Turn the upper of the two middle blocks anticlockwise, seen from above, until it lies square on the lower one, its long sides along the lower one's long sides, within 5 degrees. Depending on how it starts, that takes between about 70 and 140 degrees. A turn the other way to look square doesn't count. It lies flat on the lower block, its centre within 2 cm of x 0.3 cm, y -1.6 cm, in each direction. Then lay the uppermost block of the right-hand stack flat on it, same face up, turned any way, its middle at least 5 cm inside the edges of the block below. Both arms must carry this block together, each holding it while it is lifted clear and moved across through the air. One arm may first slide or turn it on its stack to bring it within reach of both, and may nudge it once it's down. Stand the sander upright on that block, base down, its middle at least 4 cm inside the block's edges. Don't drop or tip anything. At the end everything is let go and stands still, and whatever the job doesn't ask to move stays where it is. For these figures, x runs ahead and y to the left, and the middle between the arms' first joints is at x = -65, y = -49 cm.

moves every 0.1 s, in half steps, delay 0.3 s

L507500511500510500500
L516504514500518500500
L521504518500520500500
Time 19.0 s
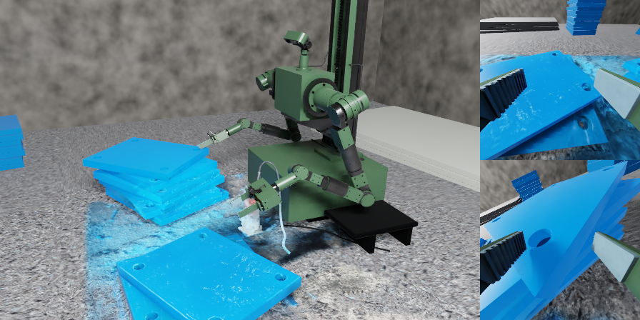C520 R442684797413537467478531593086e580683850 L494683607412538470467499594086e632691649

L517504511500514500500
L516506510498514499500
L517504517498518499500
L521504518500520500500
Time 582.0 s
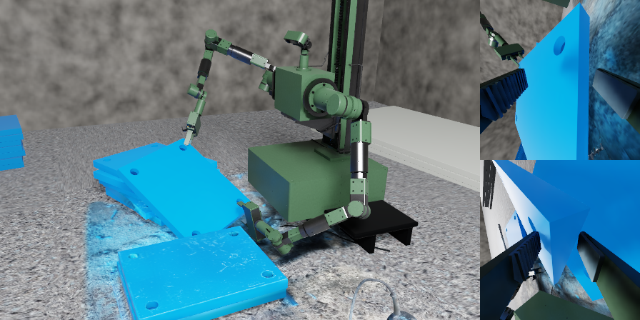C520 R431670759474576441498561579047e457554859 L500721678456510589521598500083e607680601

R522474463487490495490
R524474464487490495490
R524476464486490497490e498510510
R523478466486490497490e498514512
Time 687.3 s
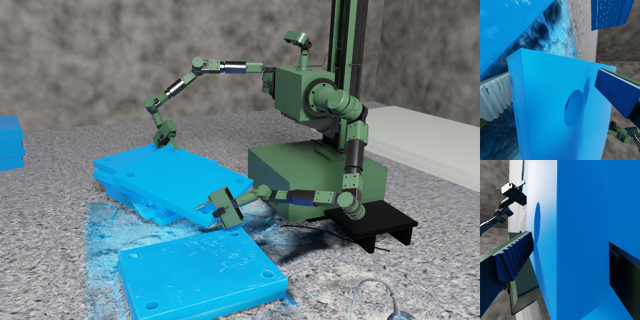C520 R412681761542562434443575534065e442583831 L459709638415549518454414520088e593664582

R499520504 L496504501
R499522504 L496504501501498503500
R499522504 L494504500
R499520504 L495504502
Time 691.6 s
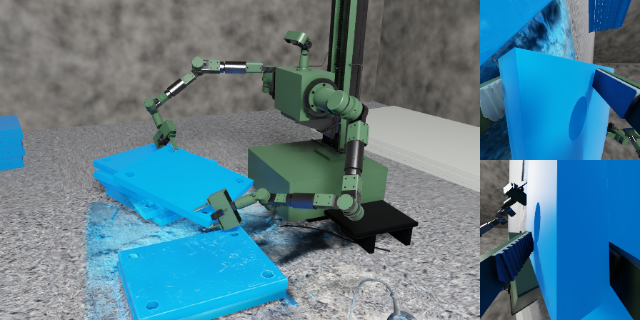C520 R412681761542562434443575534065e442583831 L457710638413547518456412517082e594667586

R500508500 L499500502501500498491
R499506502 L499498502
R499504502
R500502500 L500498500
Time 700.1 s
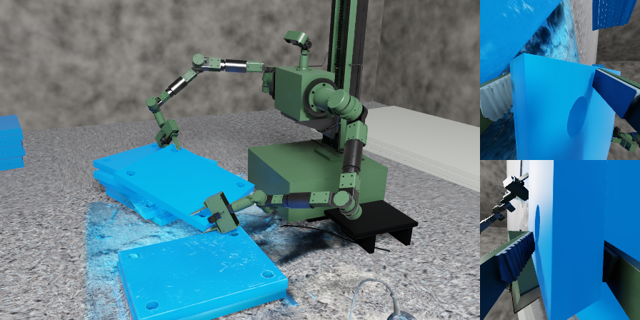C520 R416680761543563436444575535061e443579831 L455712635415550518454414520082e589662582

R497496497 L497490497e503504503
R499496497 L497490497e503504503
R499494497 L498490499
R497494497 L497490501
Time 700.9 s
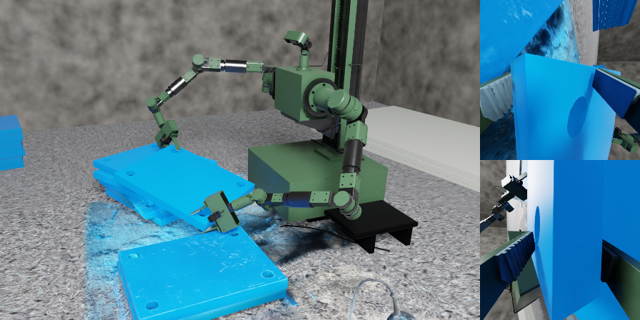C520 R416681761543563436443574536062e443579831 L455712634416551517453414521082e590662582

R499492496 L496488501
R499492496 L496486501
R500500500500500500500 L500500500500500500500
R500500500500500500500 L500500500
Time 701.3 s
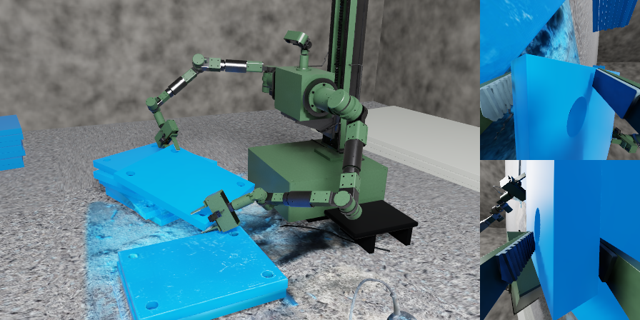C520 R415681761542564436443574536061e443579831 L455711633415551517453414521083e590662581

R502500501 L499504497
R501504504 L499504497
L499508497
R502500501500500500505 L499506497
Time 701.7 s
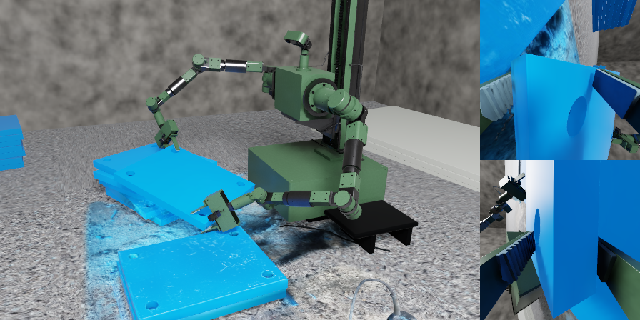C520 R415681761542564436443574536060e443579831 L455711633415550517453414521083e590662581

hold
hold
hold
hold
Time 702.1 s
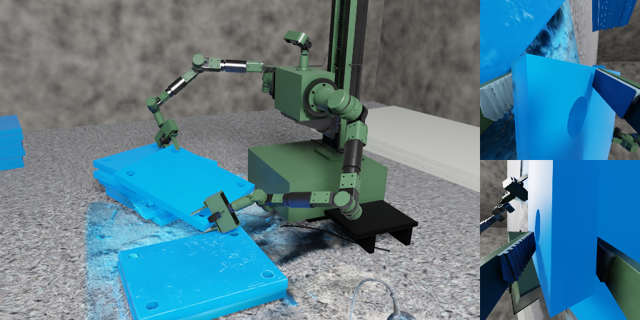C520 R415680761542563435443574535059e443579831 L455712633415550517454414521082e590663582

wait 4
R500500500500500500514
R500500500500500500512
hold
hold
hold
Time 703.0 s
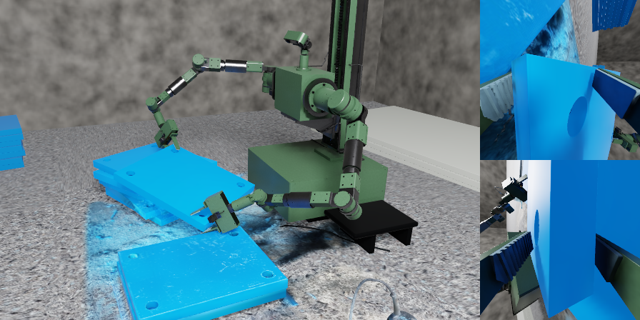C520 R415680761542563435443574535072e443579831 L455712633415550517454414521082e590663582

hold
R500500500499502497500
R500500500497506497500
R500500500493506495500
R499500502491506495500
R499500502489508494494
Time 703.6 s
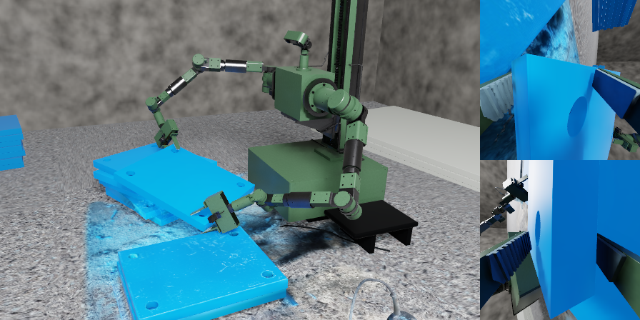C520 R415680760541562434444575535072e443580832 L455712633415550517454414521082e590663582

R499498502490510492494
R499498502490508492495
R500498500490508492500
R502500501491508495500
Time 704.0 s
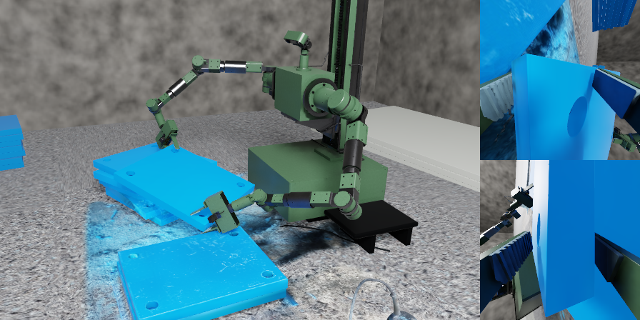C520 R414680761540556427449579533067e443583836 L455712633415550517454414521082e590663582

R499500502493506495500
R499500502495502496500
hold
R500500500498502499460
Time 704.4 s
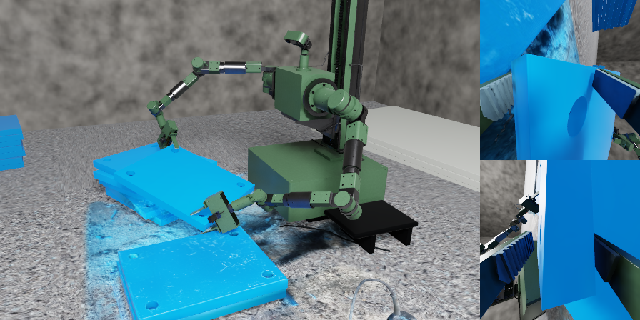C520 R415680760539549422454584530065e443586839 L455712633415550517454414521082e590663582

R500500500500502500460
R498500499500500500460
R500500500501500498460
R502500501500500500460
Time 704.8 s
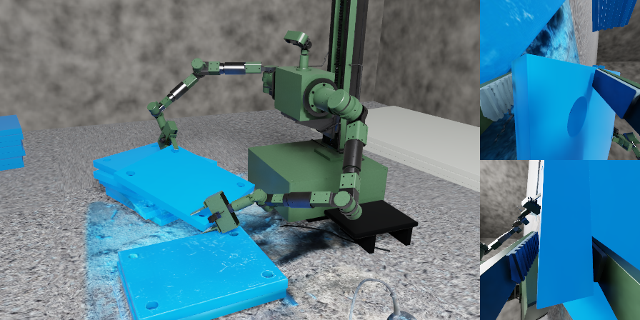C520 R415680761539548421455584529050e443587840 L455712633415550517454414521082e590663582

hold
hold
hold
hold
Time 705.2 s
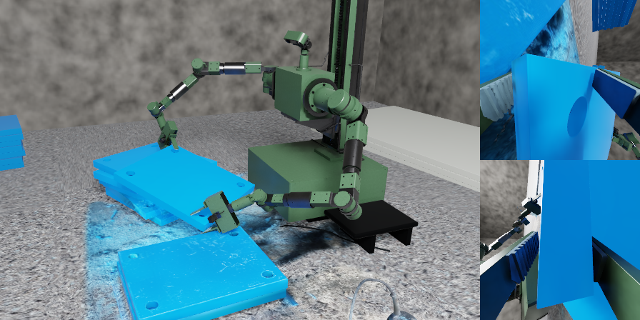C520 R415680761539548421455584529050e443587840 L455712633415550517454414521082e590663582

R500502500 L500500500500500500514
L501500498500500500505
R499504502
R501506504499500497490
R501508504 L499502502
R501510504 L499500502
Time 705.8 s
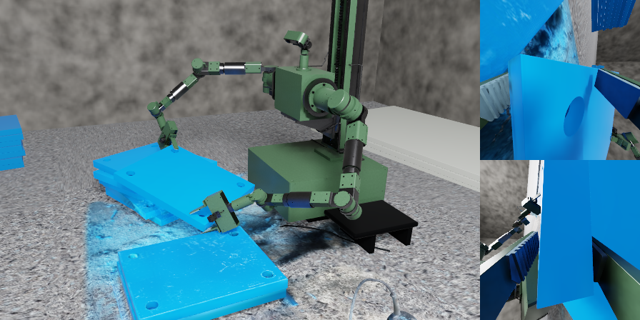C520 R415680761539548421455584529050e443587840 L454711634415549518454414520088e590663582

R501510504
R500512506
R502514507 L500500500497500501500
R502516507500500500490
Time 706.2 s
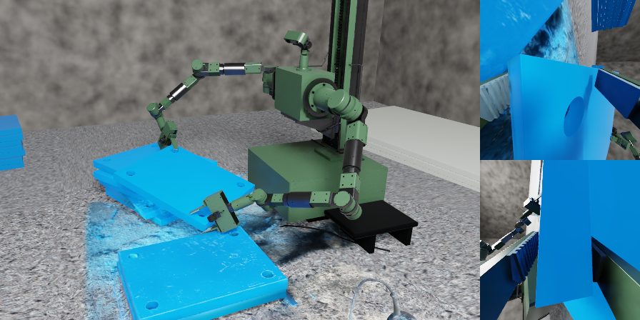C520 R415679761540546421457586528049e443589840 L454711634415549518454414520088e590663582

R500514506
R500514506
R500500500500500500490
R500500500500500500490
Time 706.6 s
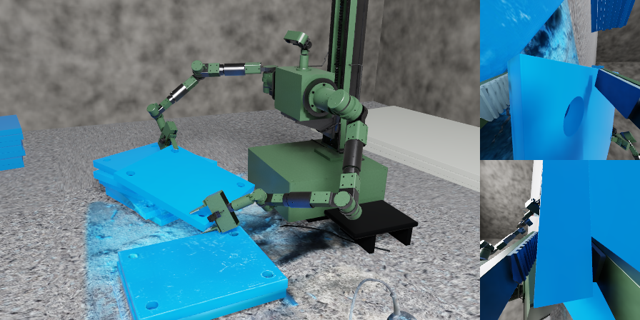C520 R415679761540544420458587527048e443590840 L454711633415549517454413520089e590663582

R497504501
hold
hold
hold
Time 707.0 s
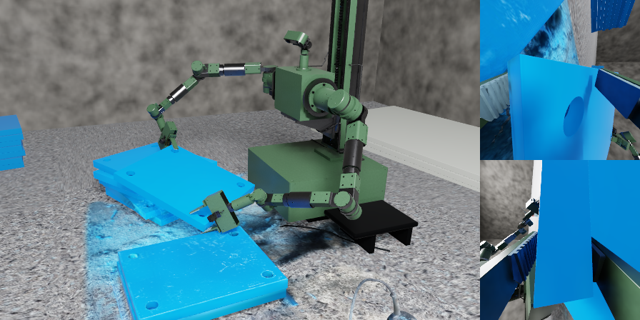C520 R415679761540544420459587527048e443590840 L454711633415549517454414521089e590663582

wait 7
R501500503 L500498500
R501504504 L501498498501500503500
R501506504 L503498499
R501506504
R500508506 L503498499501500503500
R502508505 L503496499502500505500
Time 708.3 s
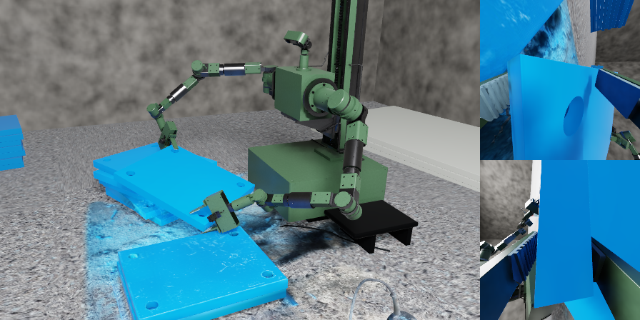C520 R415680761540544420459587528048e443590840 L454711633414548517455413520089e591664583

R503508503499498502490 L503496499
R501508504 L503498499501500503500
R501508504 L503498499502500505500
R502508505 L504496499
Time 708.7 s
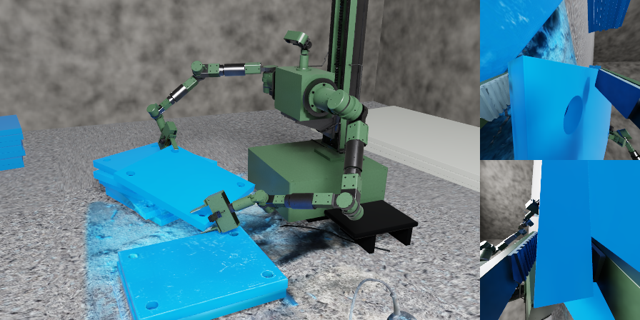C520 R415680761540543419460587527048e443590840 L455710633413546518457412520089e593665583

R502510505 L505498498501500503500
R501510504 L503496499503500503495
R501508504 L502498501503500503505
R502508505 L503500499503498503500
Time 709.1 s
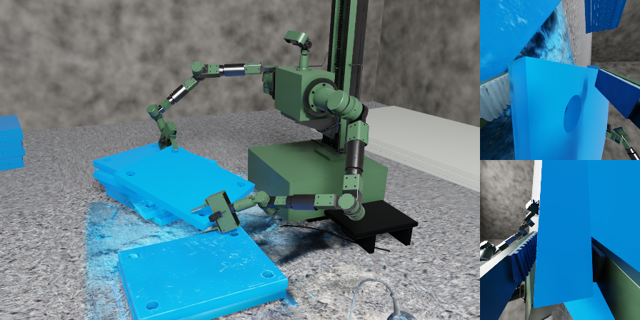C520 R415680761540543419460588526048e442591840 L455709633412544518460411519089e595666585

R503508503 L503498499502500505500
R501510504 L504498499502500505505
R501510504 L504498499
R501510504 L503496499503500503500
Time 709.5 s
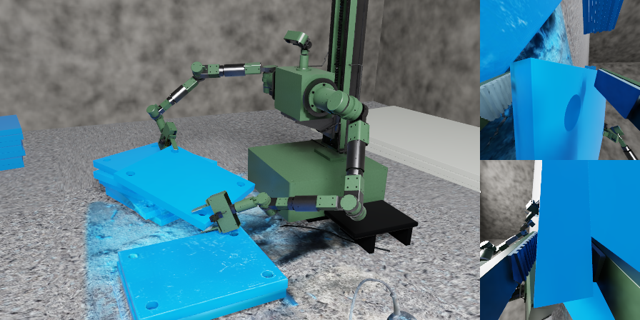C520 R415680761540543419460588526048e442592840 L456709633411541518462409518087e597668586

R501510504 L503496499
R501510504 L503498499503500503505
R501510504 L503496499e515516516
R501510504 L504498501502500505500
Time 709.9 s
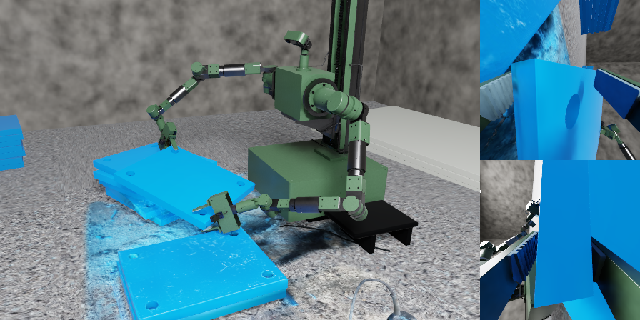C520 R415680761540543419460588526048e442592840 L456708632410539519464408516085e600670588

R501510504 L504498501502498505505
R501510504 L504498501e508502503
R501510504501498504490 L503498499503500503500e505498498
R501510504 L500496500503502503505
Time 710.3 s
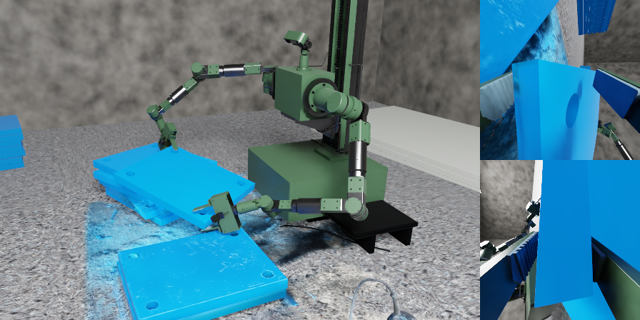C520 R414681761540543419460588526049e442592840 L456707632408536519467407515083e602672591

R501510504 L502498501
R501508504
R501508504
R501510504
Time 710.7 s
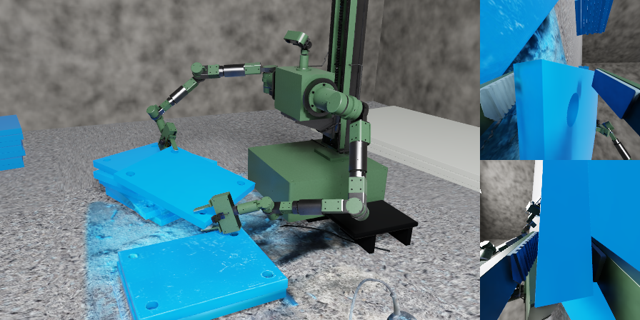C520 R414681761540542419460588526049e442592840 L457707632408534519468406515080e603673591

R501508504
R501508504
R501508504
R502508505
R500510506
R501508504
R502508505
R501508504
R501508504
R501508504
R501510504
R501510504
R502512505
R502512507
R500514506
R501514504
R501516504
R501516504
R500518506
R502518507
R502520507
R501520504
R501520504
R501518504
R500520506
R500518506
R502520505
R502520505
R500518506502498505490
R500520506502498505490
R501518504
R501518504
R501518504
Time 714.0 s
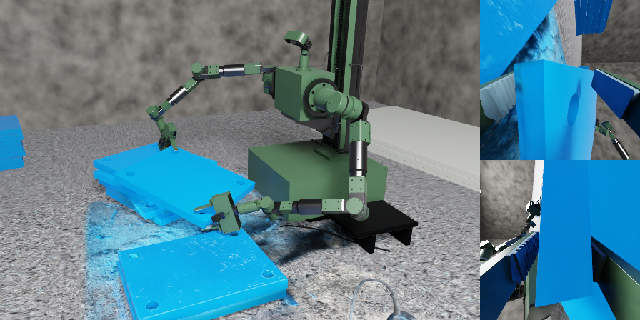C520 R414681761540543419459588526049e442592840 L457706632408534520469406514080e603673591

R500518506
R500518506
R501518504 L497500501
R501518504
R500518506 L497498501
R501520504 L496498501
R501520504 L495498502
R501520504 L495496502
R501520504 L495494502
